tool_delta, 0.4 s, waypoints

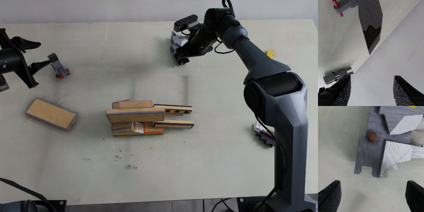R 120 649 511, -22 96 20, 84 8 54, 72. L -328 537 421, 44 59 68, -49 -48 73, 51. Camera 717, 2 90 44, 100 -2 0

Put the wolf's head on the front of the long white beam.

R500500500500500500502 L467452505485535552495
